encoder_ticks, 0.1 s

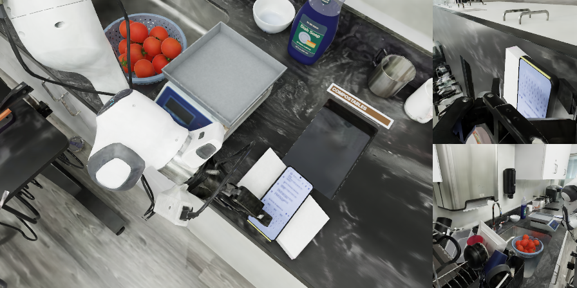R joints -31 72 -40 -101 10 214 -44, 302 -731 62, 13 -86 -50, 3 50 -86, 66. Camera 135 -717 672, 35 22 -91, 63 -78 6
1695,2867,1595,895,2163,4482,1542,66

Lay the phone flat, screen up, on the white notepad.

1704,2867,1590,886,2168,4484,1544,66
